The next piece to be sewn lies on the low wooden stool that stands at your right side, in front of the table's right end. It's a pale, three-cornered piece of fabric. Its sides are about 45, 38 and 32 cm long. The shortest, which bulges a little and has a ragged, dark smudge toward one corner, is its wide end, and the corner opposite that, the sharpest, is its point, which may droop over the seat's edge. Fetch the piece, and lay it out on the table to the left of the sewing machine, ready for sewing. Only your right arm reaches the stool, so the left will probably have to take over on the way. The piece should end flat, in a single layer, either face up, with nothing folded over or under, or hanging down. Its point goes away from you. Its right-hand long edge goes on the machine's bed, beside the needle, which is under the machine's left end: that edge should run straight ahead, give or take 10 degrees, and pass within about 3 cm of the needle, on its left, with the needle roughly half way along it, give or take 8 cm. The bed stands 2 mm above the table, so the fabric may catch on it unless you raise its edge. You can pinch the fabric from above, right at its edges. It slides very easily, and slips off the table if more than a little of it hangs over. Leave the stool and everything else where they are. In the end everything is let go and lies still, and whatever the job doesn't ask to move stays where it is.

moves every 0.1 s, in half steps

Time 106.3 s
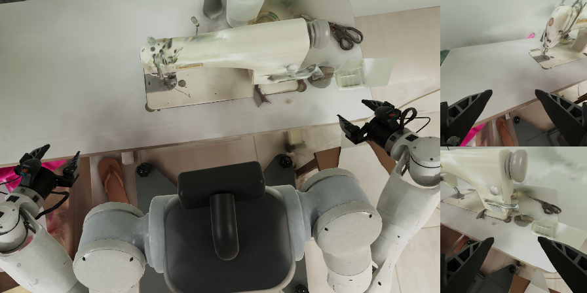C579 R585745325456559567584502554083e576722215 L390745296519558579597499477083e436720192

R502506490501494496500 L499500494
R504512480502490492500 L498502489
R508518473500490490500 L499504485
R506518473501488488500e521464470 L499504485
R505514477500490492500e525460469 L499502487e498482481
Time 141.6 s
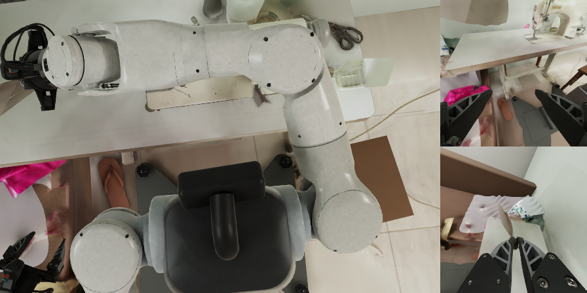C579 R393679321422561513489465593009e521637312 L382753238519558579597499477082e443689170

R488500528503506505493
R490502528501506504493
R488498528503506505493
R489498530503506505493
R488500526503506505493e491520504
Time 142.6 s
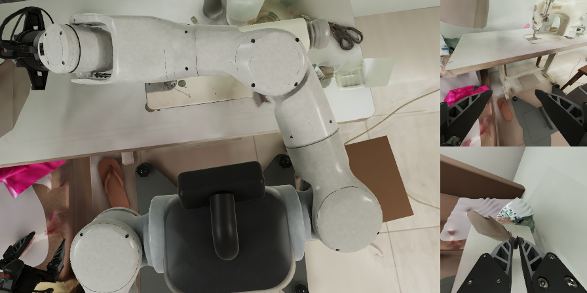C579 R387680334420554524500461592008e516642313 L382753238519558579597499477082e443689170

R490500528503506505493
R491500531503506505493
R492502529502504502493
R492502529502504502493e489522502
R490500527501506504493e491524504
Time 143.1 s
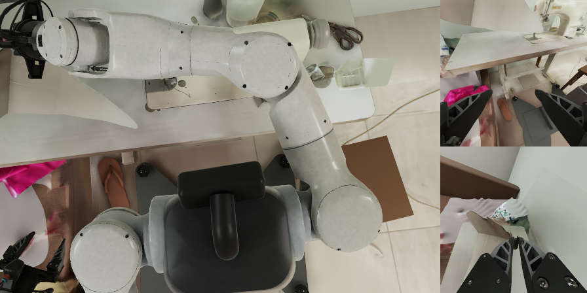C579 R384680341419551529506458591008e514645312 L382753238519558579597499477082e443689170

R491502521499504504493
R493500521502504502493
R497500522
R496500520502502502493
R496500518
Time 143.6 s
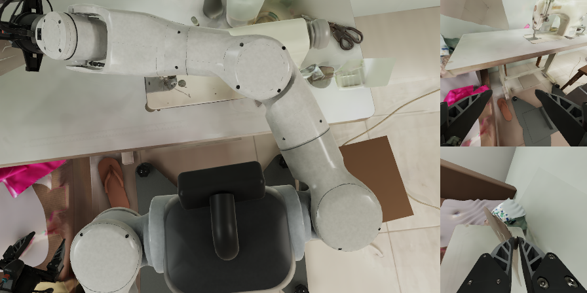C579 R383681346419549531509458590009e512648312 L382753238519558579597499477082e443689170

R497502516500502502493
R497502514502504502493
R497502514
R498500510
R499500512e499514504
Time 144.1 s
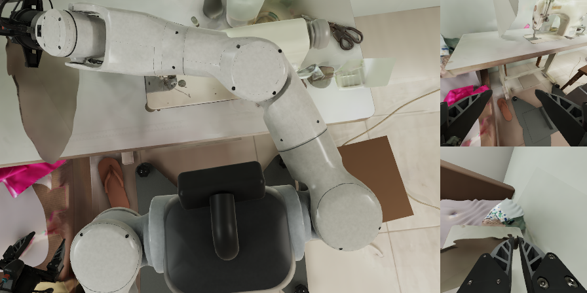C579 R382681349419548533510457590009e510649312 L382753238519558579597499477082e443689170

R498500510500502502493e499514504
R497500505
R498498508
R498498510502502502493
R498500508
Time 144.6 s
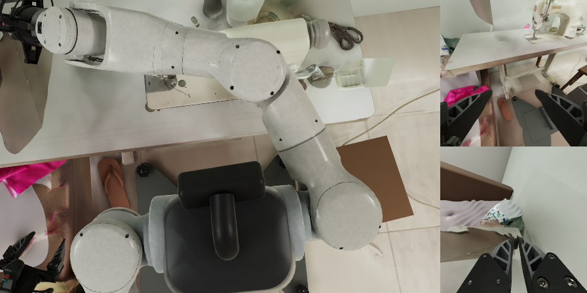C579 R381681351419547534512457590009e510651312 L382753238519558579597499477082e443689170

R499502506
R500500508
R500500510
R498500508500502500493
R498500508
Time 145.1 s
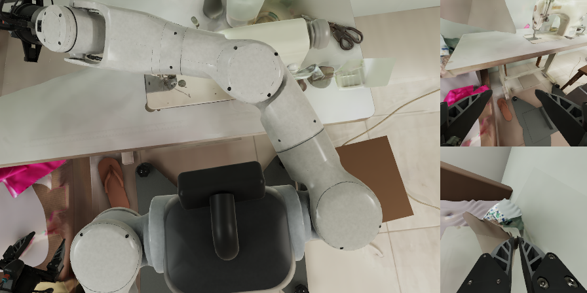C579 R381682353419547534513457589009e509652311 L382753238519558579597499477082e443689170

R498500508
R500500508
R501498504
Re503510505
Re503510505
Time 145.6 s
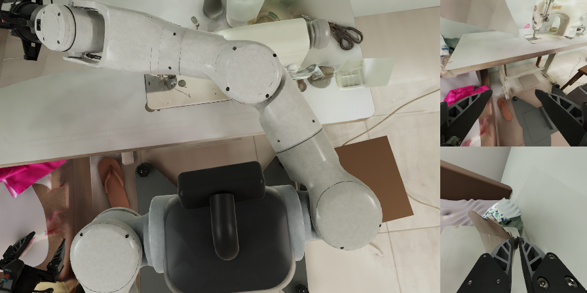C579 R381682353419547535513456589009e508652311 L382753238519558579597499477082e443689170

hold
hold
R501496504
hold
hold
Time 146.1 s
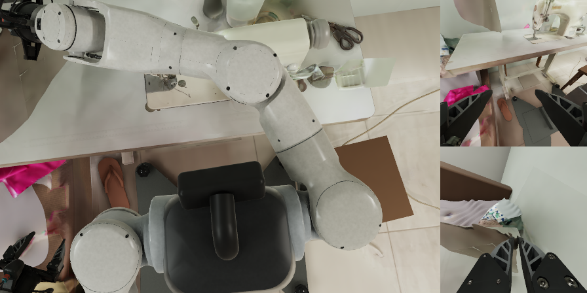C579 R381681354419547535513457589009e508653311 L382753238519558579597499477082e443689170

hold
hold
hold
hold
hold
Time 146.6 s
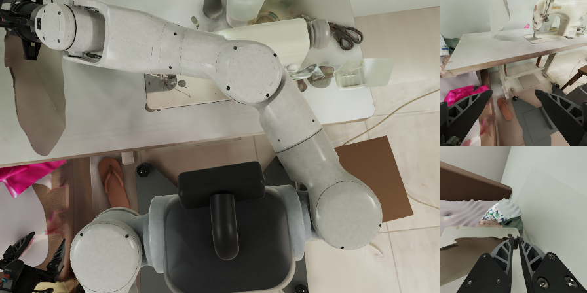C579 R381681354419547535513457589009e508653311 L382753238519558579597499477082e443689170

hold
hold
hold
hold
hold
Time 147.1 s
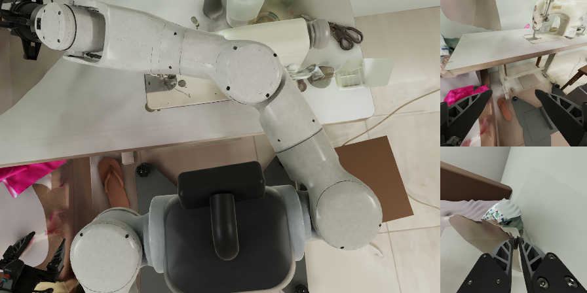C579 R381681354419547535513457589009e508653311 L382753238519558579597499477082e443689170

hold
hold
hold
hold
hold
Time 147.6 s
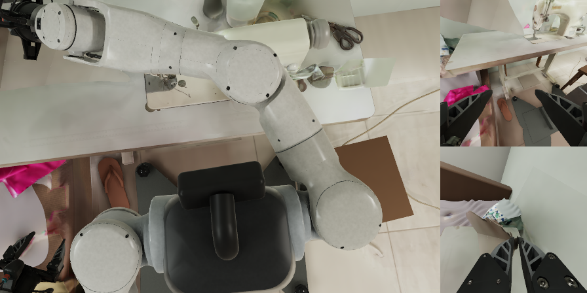C579 R381681354419547535513457589009e508653311 L382753238519558579597499477082e443689170

hold
hold
hold
hold
hold
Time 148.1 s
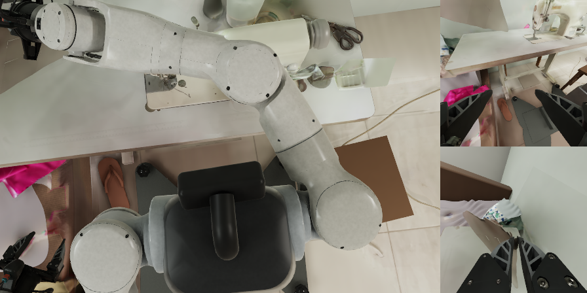C579 R381681354419547535513457589009e508653311 L382753238519558579597499477082e443689170

hold
hold
hold
hold
hold
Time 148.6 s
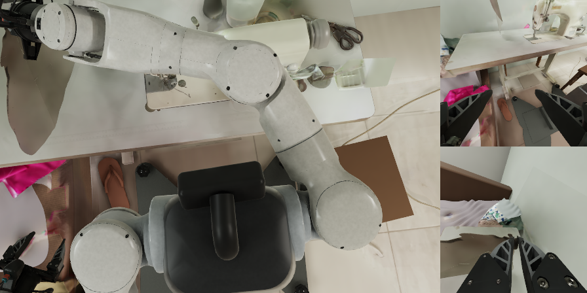C579 R381681354419547535513457589009e508653311 L382753238519558579597499477082e443689170

hold
hold
hold
hold
hold
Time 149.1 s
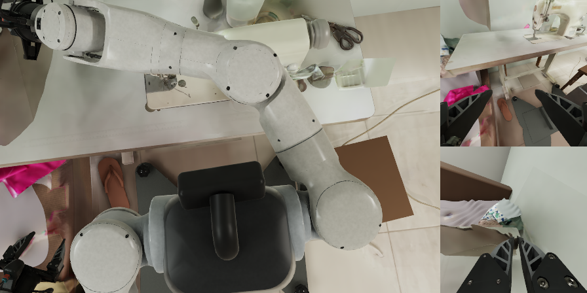C579 R381681354419547535513457589009e509653312 L382753238519558579597499477082e443689170

hold
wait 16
R505512497504500499493
R510522494507500497493
R510530490507498495493
R512528492508498493493
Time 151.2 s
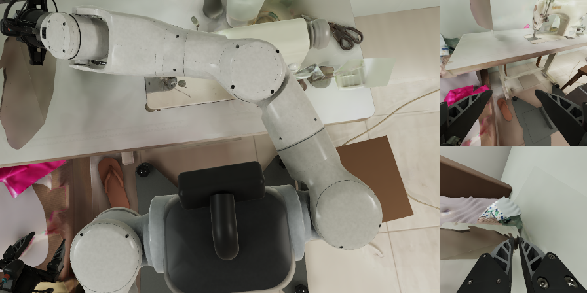C579 R382685352420547536512453587008e510654313 L382753238519558579597499477082e443689170

R512528492508498493493
R511528494507498495493
R511530494507498495493
R511526494507500495493
R512524492508498493493e510516508
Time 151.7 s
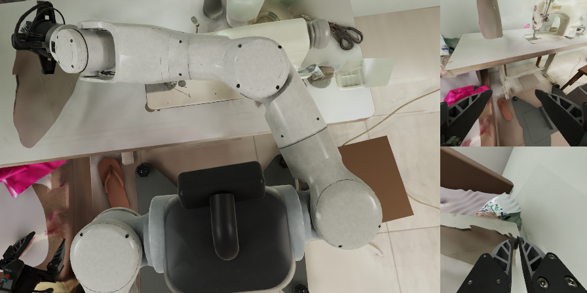C579 R385692351422548539508446584008e513655315 L382753238519558579597499477082e443689170

R514526491508496493493e512516511
R514526491503496495493
R514526491505496495493
R516526493508496493493
R516528493508496493493
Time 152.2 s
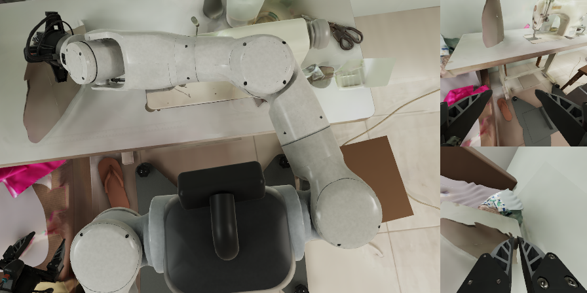C579 R389698349423550539503441581008e516657317 L382753238519558579597499477082e443689170

R514526493506498493493
R514522493505498495493
R516522491505496495493e514512509
R518524492506494493493e516512510
R519524490504492493493
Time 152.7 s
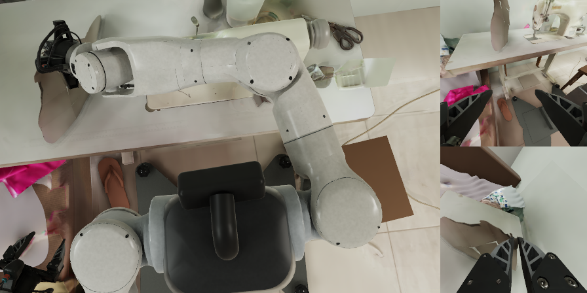C579 R392704347424552539496437577008e518658318 L382753238519558579597499477082e443689170

R519524490504492493493
R520524492506494493493
R519522490506494493493
R521522490506494493493
R513512495503496495493
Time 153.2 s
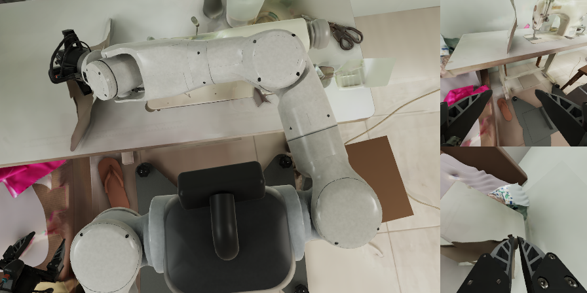C579 R397710345425555537488434574008e522658320 L382753238519558579597499477082e443689170

R513510495503494495493
R518512492503490495493
R524516491504490493493e523500509
R524516491504490493493
R523516487501490494493
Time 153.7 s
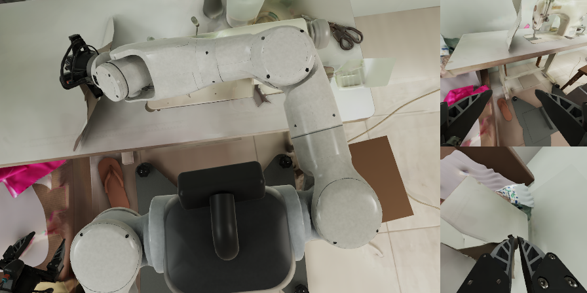C579 R402713342425558532478433571008e525657321 L382753238519558579597499477082e443689170

R525518489504490493493
R515508495503494495493
R516508493503494495493
R521512490503490495493
R525516489504488493493
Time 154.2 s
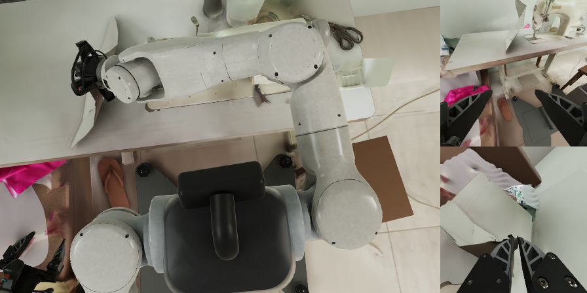C579 R407716339426562528469433567008e529655322 L382753238519558579597499477082e443689170

R524514491504490493493
R523514491504490493493
R520512492503490495493
R520512494504490493493
R522516492504490491493
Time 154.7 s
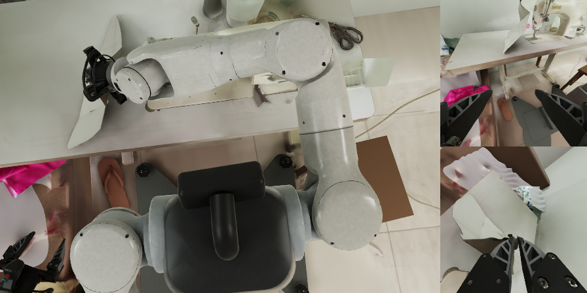C579 R412720337428566523459433562008e532652322 L382753238519558579597499477082e443689170

R523516491506490493493
R523518491506488493493
R523518491504488491493
R517512496503492495493
R517512496503492495493e512502503
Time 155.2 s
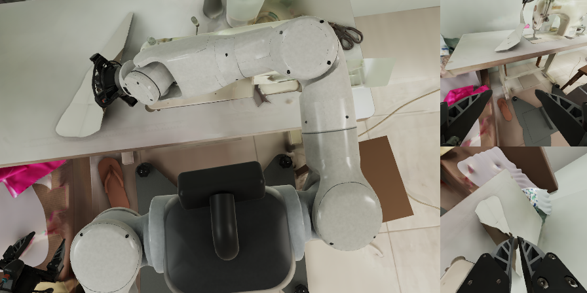C579 R417724335430569519449434555008e534650322 L382753238519558579597499477082e443689170

R520516492504490493493
R521518488504490493493
R523520489504488491493
R522520492504488491493
R515512497503494495493
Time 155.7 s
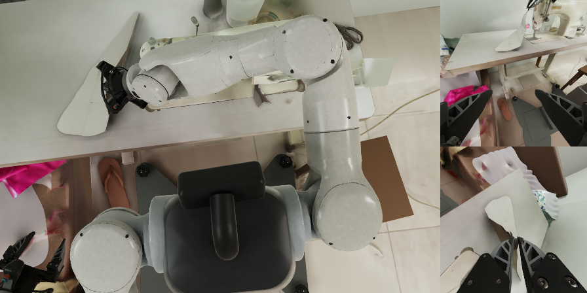C579 R421729332434573514439436547008e535649322 L382753238519558579597499477082e443689170

R515512497503494495493
R518516494506490493493
R522520492506488491493
R522520492504488491493
R522518492504490491493
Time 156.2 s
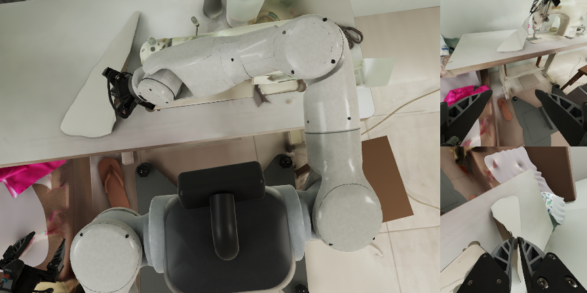C579 R426733330438577511431439539009e535647321 L382753238519558579597499477082e443689170

R522520492506490491493
R520522492506488491493
R520522492506490489493
R520522492508490490493e500502500
R521522490508490491493e502504502
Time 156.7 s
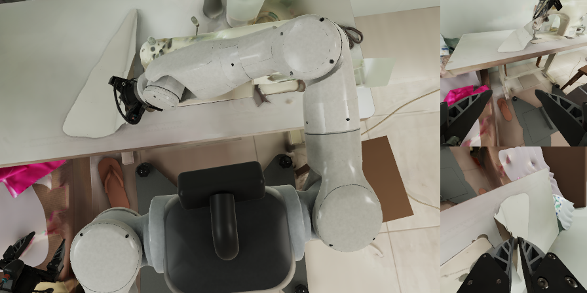C579 R431738329443582511423443528009e535646321 L382753238519558579597499477082e443689170

R514514493501494494493
R515516495504494493493
R517518498508492491493
R518524492506490491493
R518524492506490491493
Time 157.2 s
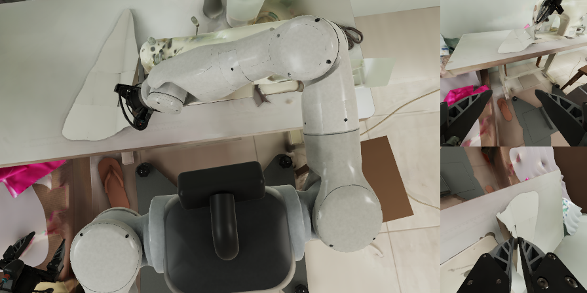C579 R435743327448585511418447520009e534645320 L382753238519558579597499477082e443689170

R520524492508492490493
R514514493506494493493
R513514495506494493493
R517520496508492491493
R520526494508492490493
